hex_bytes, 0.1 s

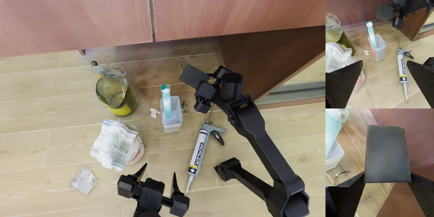R 166 555 317, -28 55 78, 44 -65 62, 67. L -15 491 -20, 24 58 78, 96 0 -29, 85. Camera 828, -1 94 35, 100 1 0

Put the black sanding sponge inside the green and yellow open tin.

87384B7B77B185074A54D800800800800800800000
